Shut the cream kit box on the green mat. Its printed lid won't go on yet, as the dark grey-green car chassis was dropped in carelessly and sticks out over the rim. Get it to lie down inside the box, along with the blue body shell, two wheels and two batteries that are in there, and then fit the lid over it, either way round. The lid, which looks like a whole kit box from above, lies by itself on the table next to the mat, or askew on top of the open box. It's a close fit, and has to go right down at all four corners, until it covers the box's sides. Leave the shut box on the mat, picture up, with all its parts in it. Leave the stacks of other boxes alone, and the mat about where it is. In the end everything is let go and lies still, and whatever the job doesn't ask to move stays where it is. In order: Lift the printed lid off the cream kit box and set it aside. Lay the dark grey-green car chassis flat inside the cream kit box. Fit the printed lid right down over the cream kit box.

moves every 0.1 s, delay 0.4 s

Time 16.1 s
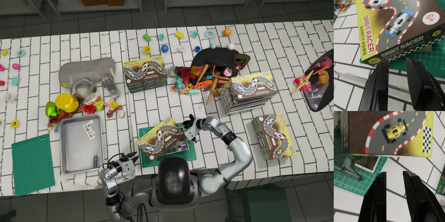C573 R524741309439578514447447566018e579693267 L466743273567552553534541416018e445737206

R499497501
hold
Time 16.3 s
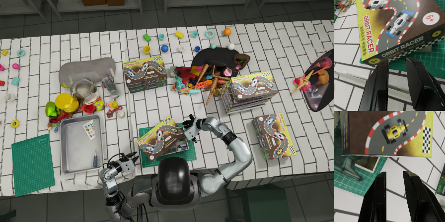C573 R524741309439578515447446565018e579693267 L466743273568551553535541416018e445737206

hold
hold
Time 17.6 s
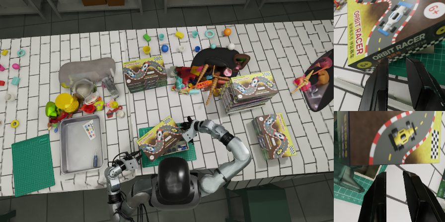C573 R520747308437576517448443563018e579695268 L470750276568551553534541416018e445737206

R489498486498496502500 L510496501
R486494484498495502500 L511492502501503500500
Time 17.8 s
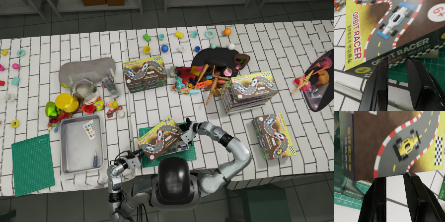C573 R521748307439577520449443565017e579695267 L472751278567551554536541416018e444737207

R484484485498497503500 L512481509500505500500e481489516
R482475485497498504500 L513471514501507500500e473484527
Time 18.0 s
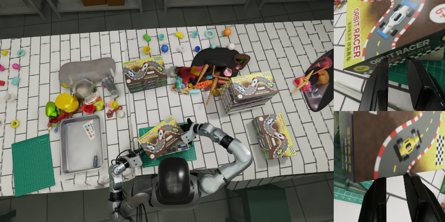C573 R522748307441577522450443566017e580694266 L472751279566552555537541417018e444737207

R483473495497503505500 L511467529500510503500
R484477501497507506500 L509470540500511504500
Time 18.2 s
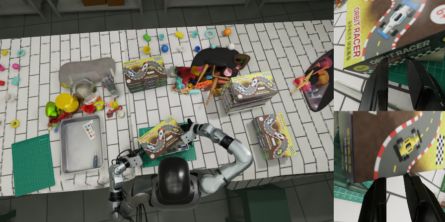C573 R522747307442578524451444566017e580694266 L472751279565553555537541416018e443737208

R483489512497511507500 L507483556498512507500
R480498519498513507500 L507497564495512508500
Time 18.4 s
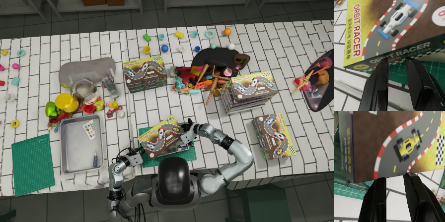C573 R523744308444579527454444568017e580692265 L472748283563556554536540416018e439734213

R477505526500513508500 L507509569494512510500
R474508528500513508500 L508518568493511509500
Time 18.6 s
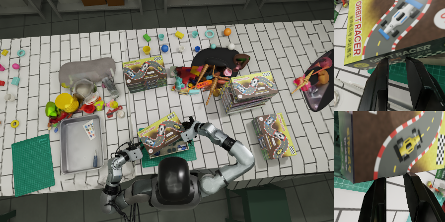C573 R525740311447579532461444573017e580691264 L471742291561559553532543415018e433729224

R473515527500508507500 L511537557491509509500
R470518526501503507500 L511545546491508511500
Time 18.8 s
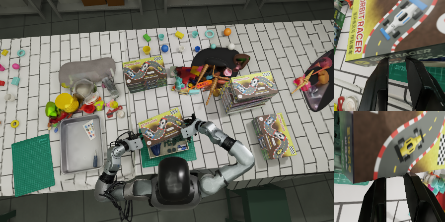C573 R527740316452579539473445579017e579691266 L471740304558565550525544414018e430721238

R470521522503497508500 L513542531495508507500
R473523519504494507500 L516535525500507504500
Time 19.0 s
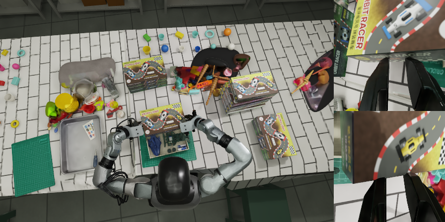C573 R528744323458579545485445582017e576692270 L470739319556567549521546414017e432719251

R476519511504491506500 L515525514502507501500
R481514506503491505500 L514514510504507499500
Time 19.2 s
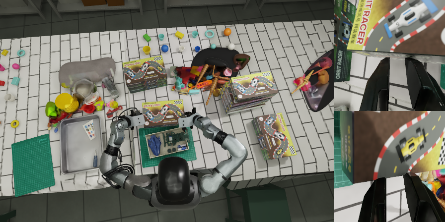C573 R527751329462579547492446584017e572696275 L469750329550575543518540410017e438723263

R485508499502491505500 L512503505505507498500
R487505497501492504500 L510500503504506498500
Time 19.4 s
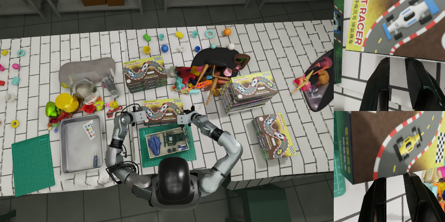C573 R526755332461578548494446584017e570699277 L469757331548578541516538409017e441725266

R487500496501493503500 L511497502502505499500
R487499496501494502500 L511494503502504499500
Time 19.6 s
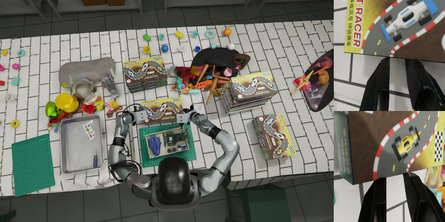C573 R526758335459577549494444582017e569702278 L469761333547578541515539409017e442727267

R488499495500495502500 L511493503502504499500
R488499495500495502500 L512493503502504499500
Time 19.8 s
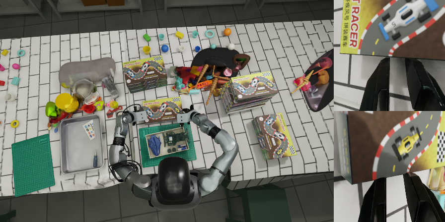C573 R526760335457576549493443582017e569703278 L469762333548577541514540409017e443727267

R487499495500495502500 L512493503502504499500
R487499495500495502500 L512493503502504499500
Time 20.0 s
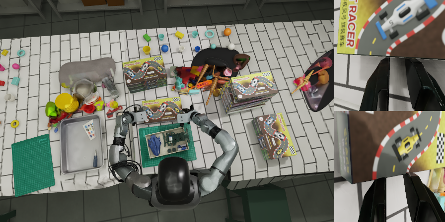C573 R526760335456576549493443582017e569704278 L469763333549577541514540409017e443727267

R487499495500495502500 L512493503502504499500
R487499495500495502500 L512493503502504499500
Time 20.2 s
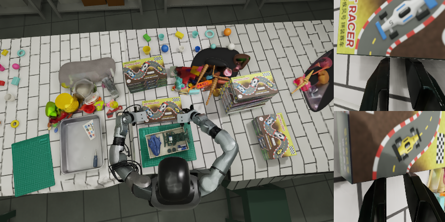C573 R526760335456575549493443582017e569704278 L469763333549577541514540409017e443728267

R491499496500496501500 L509494502502504499500
R495500498500498501500 L506496502501503499500
R502497499500499500500 L500496500501501500500
R508495501 L494496499500500500500
R514483499499499499500 L488484500
R518471499499500498500 L483473502
R510462481493501495530 L485468503
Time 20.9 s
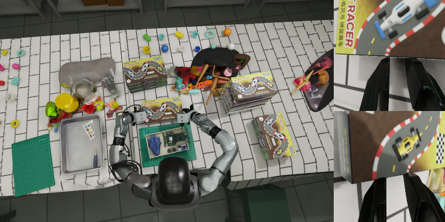C573 R525759335455575548493443582017e569703278 L468764332549577540513539409017e443728266

R498462463486500492530 L490468504503500499500
R489473443479501488529 L495477503
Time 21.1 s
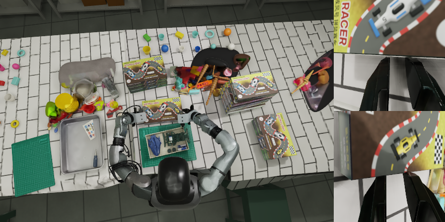C573 R527758335455576547492444582017e571702277 L467764331549578539513538408017e442727266

R487487433475502486514 L499484504
R488499426472503484507 L501488504
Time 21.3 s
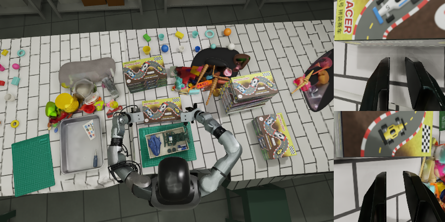C573 R531750334457577547491444583028e572697274 L463760331549578539513537408017e441726266

R489504424471504483500 L502489505
R492506437476503485500 L502489505
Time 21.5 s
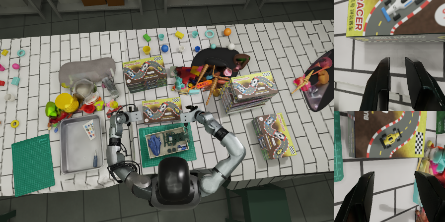C573 R528742326461583539488453587051e572692272 L462757331549578539513537408017e441725266

R495505451481503488500 L502490505
R500504474490503493500 L501493503
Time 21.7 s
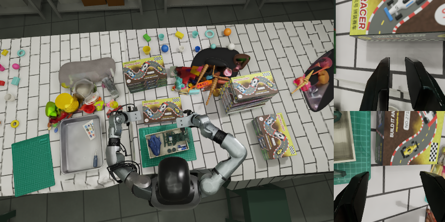C573 R525740314469591526485468594057e570687272 L462757331549578539513537408017e441724266

R500502488495502497500 L500496502
R502501497 L500497501
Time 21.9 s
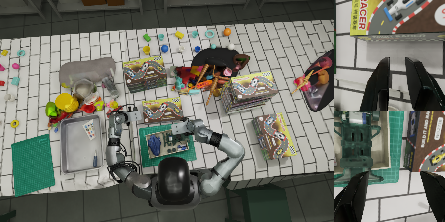C573 R522741301478597512484485597057e566684273 L462756331549578539513538408017e441724266

hold
hold
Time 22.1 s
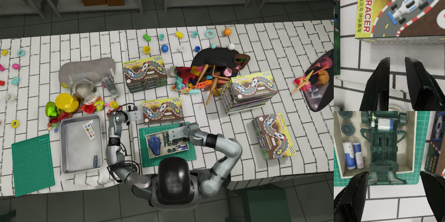C573 R521741295483598504484493599057e564682273 L462755332549577540513539409017e441724266

R501501501
hold
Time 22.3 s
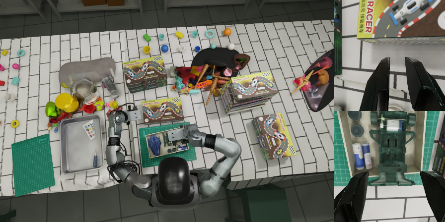C573 R521741295483599504485494599057e564682273 L462754332549577540513539409017e441724266

hold
hold
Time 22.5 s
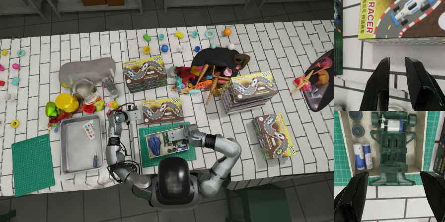C573 R521741295484599503486494599057e564682274 L462754332549577540513539409017e441724266

R500509501
R500517502499500499500
R498528503
R497534503499500499500
R496533503
R495528503
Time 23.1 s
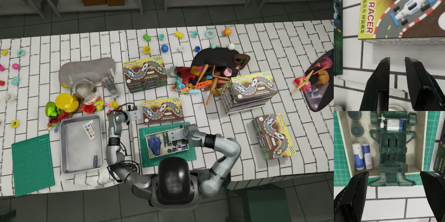C573 R521744295484599503486495599057e563683274 L462754332549577540513539409017e441724266

R496518503
R497512502
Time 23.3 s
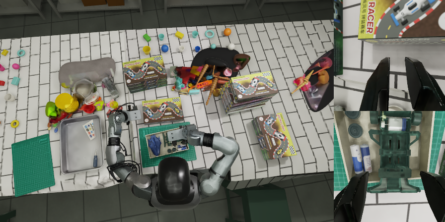C573 R521750295485599501486497599057e562686277 L462754332549577540513539409017e441724266

R499505501501500501477
R499503500500500501476
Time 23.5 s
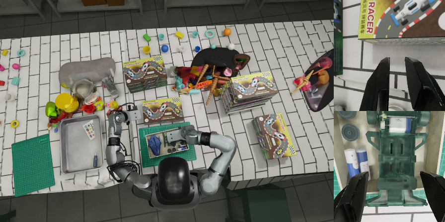C573 R520755295485599501486497599057e561689279 L462754332549577540513539409017e441724266

R500501500500500500486
R500501500500500500488
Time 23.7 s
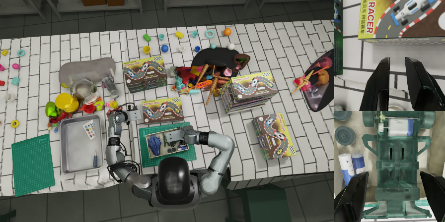C573 R520757295485599501486497599057e560691279 L462754332549577540513539409017e441724266

R500501500500500500488
R500501500500500500488
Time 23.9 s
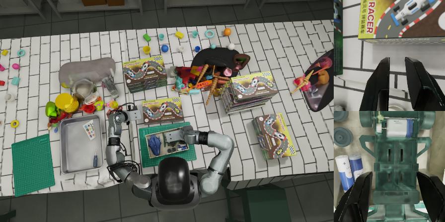C573 R519758296485599502487496599047e560691280 L462754332549577540513539409017e441724266

R500498500
R500495500
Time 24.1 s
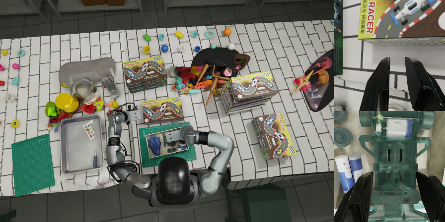C573 R520758296485599502487496599047e561691279 L462754332549577540513539409017e441724266

R495492499498498506490
R491489500496496512490
R484488500495494519490
R481490500494493522490
R482491500495493520490
R484491501497494516490
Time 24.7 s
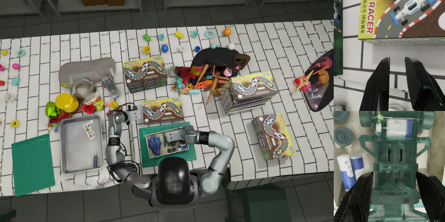C573 R519756295479598499486498599047e562692279 L462754332549577540513539409017e441724266

R490492501499496509490
R494494501500498505490
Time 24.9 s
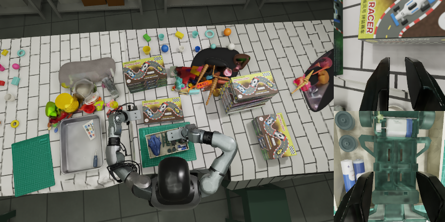C573 R516755295468594494484501599047e566693278 L462754332549577540513539409017e441724266

R497496501
R498497501
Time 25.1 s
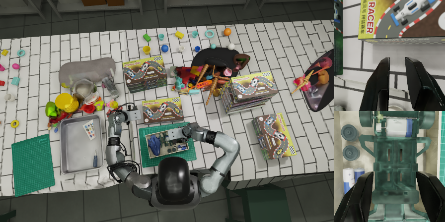C573 R514755295459590490481502598047e568695277 L462754332549577540513539409017e441724266

R499497501
R499497500
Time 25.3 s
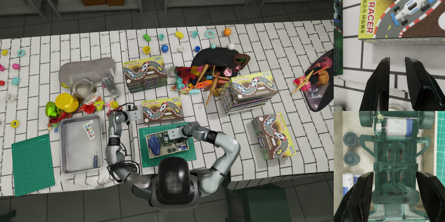C573 R513754295456589490479501598047e568695277 L462754332549577540513539409017e441724266

R499498500
hold
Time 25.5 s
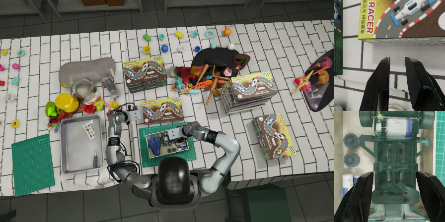C573 R513754295456589489479501598047e568695277 L462754332549577540513539409017e441724266

hold
hold
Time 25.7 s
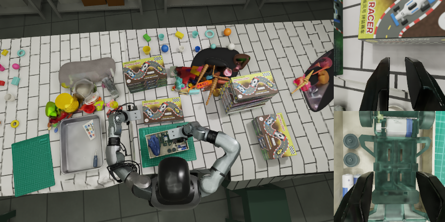C573 R513753296455589490479501598047e568695277 L462754332549577540513539409017e441724266

hold
hold
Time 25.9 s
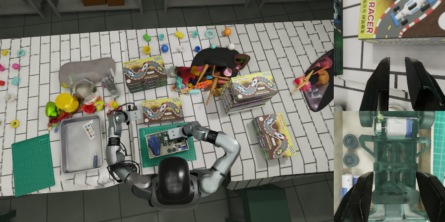C573 R513753296455589490479501598047e568695277 L462754332549577540513539409017e441724266

hold
R500503500
R500505501500500502490
R499512501499500503490
R499517501499500504490
R500519502500500504490
R500518501500500503490
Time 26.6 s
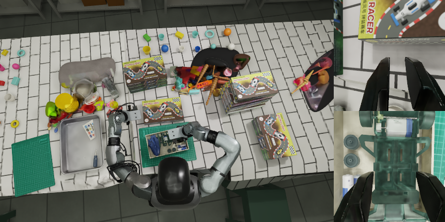C573 R513754295454588489479501598047e569696277 L462754332549577540513539409017e441724266

R499513501
R499509501
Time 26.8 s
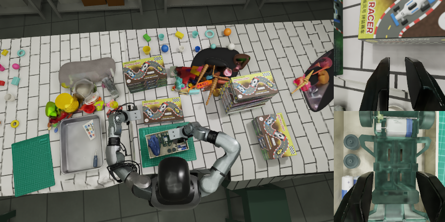C573 R512757295452587488479502598047e569698277 L462754332549577540513539409017e441724266

R500505501500500500514
R500503501500500500510
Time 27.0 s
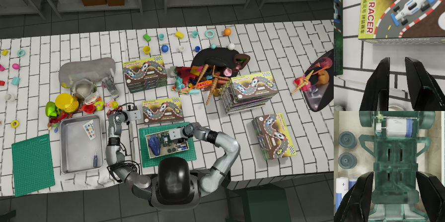C573 R513760295450586488479501598047e569700277 L462754332549577540513539409017e441724266

R500502500500500500507
R501502499
